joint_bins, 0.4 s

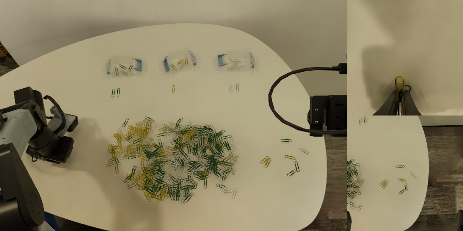R joints -14 78 98 -85 -5 -12, 273 -281 293, 43 -1 -90, -1 -100 0, 98. L joints 21 105 64 -50 0 34, 289 337 14, -1 0 -100, -23 -97 1, 7. Camera 3 -5 853, 44 4 -90, 2 -100 -4

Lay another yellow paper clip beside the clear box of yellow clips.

128 128 128 128 128 128 255 128 129 130 127 127 128 38
